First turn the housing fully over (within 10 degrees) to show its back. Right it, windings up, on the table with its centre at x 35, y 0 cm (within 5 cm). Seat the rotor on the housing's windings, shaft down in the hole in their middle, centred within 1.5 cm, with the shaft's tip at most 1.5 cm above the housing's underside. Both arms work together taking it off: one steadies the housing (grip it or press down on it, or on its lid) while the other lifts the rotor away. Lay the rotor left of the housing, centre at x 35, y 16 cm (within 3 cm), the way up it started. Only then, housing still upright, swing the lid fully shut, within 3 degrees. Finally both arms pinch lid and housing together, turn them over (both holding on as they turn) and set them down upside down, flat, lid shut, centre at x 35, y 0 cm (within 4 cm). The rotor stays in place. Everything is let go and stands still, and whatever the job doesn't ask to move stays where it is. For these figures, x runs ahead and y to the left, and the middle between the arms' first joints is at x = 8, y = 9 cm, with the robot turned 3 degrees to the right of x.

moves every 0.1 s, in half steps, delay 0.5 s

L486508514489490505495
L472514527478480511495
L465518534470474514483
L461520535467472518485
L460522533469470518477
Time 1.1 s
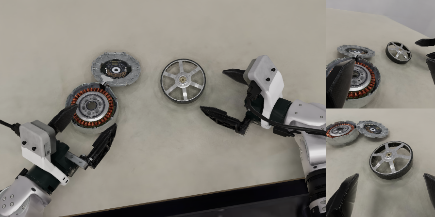C565 R523663335418528550552504585083e560642266 L475653317555503583581474448083e457650233

L458522529469470518484
L461520523469470518477
L465518520469472518484
L476512511480480514491
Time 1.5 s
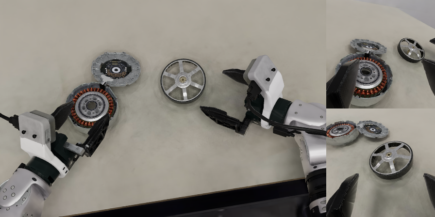C565 R523663335418528550552504585083e560642266 L471655322545517588588473460069e456650236

L481512508480482514486
L481510508480480514487
L483506510482482514493
L481508506480480516500
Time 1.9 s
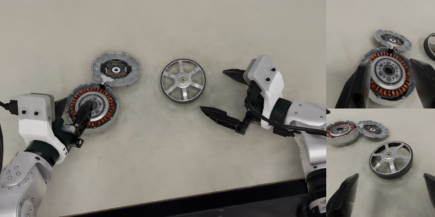C565 R523663335418528550552504585083e560642266 L465659327527537589595477481040e455648242

L479510505478476517500
L484508502480482514500
L482510500478480515500
L482510500475476519500
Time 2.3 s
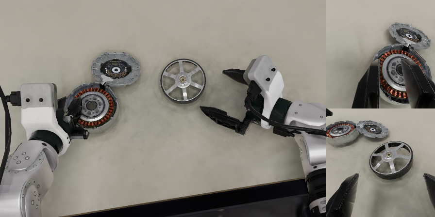C565 R523663335418528550552504585083e560642266 L462661329513549586598484494024e457647247

L488506500482482516500
L488506498491492509500
L492502499
L498498502
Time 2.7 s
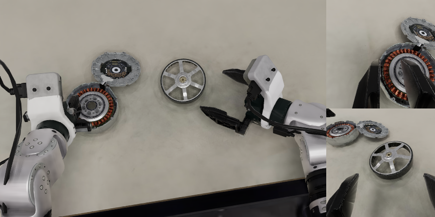C565 R523663335418528550552504585083e560642266 L460662330499559580599492506023e460645253

L496496501
L496496501
L496496503
L498496504
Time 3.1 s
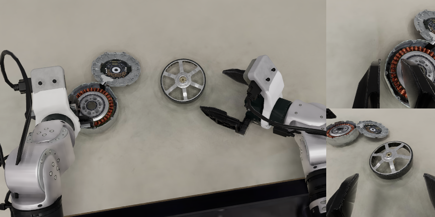C565 R523663335418528550552504585083e560642266 L459664330489566574599500515023e463644257

L498496502
L498494502
L498494504
L498494504
L498496502
R489500507502498486482 L496510501
R480500514504494470482 L496526501
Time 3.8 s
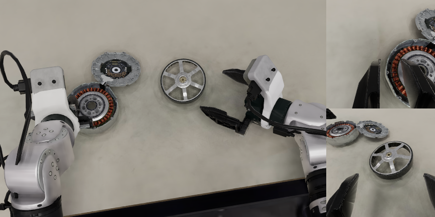C565 R523663335418528550552504585083e560642266 L458664330489566574599500515023e463644257

R474500517505492458460 L496530503
R476504517508492455469 L498522504
R476506515508494455464 L497512506
R478506513508494455478 L496508503
R485506510508494455489 L496506501
R491506509508494455500 L498506500
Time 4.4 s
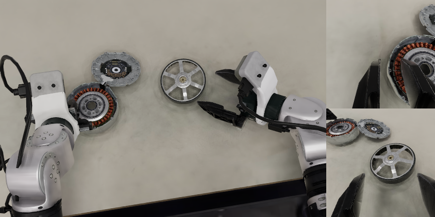C565 R520662336419534548550499587060e559641268 L458668329489567574599499516023e463645255

R499504506506496470500 L498506498498500504477
R505502507504500484500 L498506498496500503477
R507500505503502494500 L496504498496500503490
R507498507 L498504498
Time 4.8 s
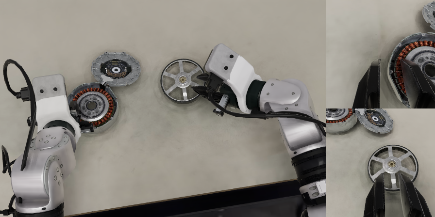C565 R515662338427551545543483589018e558638272 L458670330489565575599499516023e463645254

R505496507 L500504498
R505496507 L500504498
R505496507 L498488498
R505496507 L500472498
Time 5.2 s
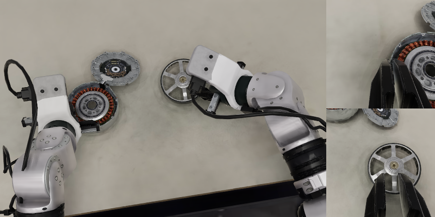C565 R514663338434561544537476590018e557636274 L458670330488565575599500515004e463646254

R505496507 L500472498
R505496507 L498464504
R505496505 L501458510508500499497
R503496504 L502454512508500499497
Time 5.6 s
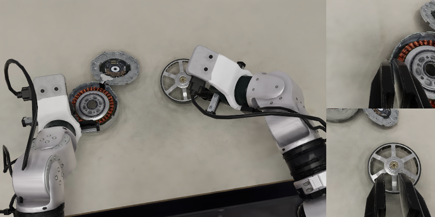C565 R514663338434561544537476590018e557636274 L458670330489565575599500515004e463645254

R502498502 L504454515510500499497
L506456515510502499497
L506458515508502499497
L506458515508502499497
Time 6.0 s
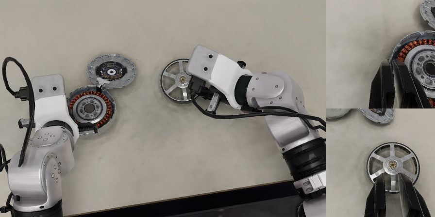C565 R514663338435561545537475589018e557636274 L457669328487569571599503516004e463645256

L504458515510502499497
L506466513510502499497e489490507
L506470515508502499497e489492507
L508472515508504499497
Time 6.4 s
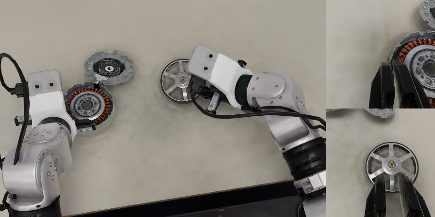C565 R514663339435561545537474589018e557636274 L456665328486569571599503517004e463644257

L508478515508504499497
L504476515508502501497
L504476515508502501497
L504476513508502501497
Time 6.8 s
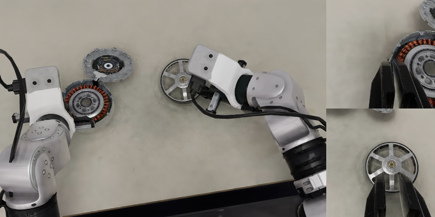C565 R514663339435561545537474589018e557636274 L456663328486569571598502517004e462643258

L504476513510502501497
L504476515510502501497
L506476515510502499497
L504476515508502499497
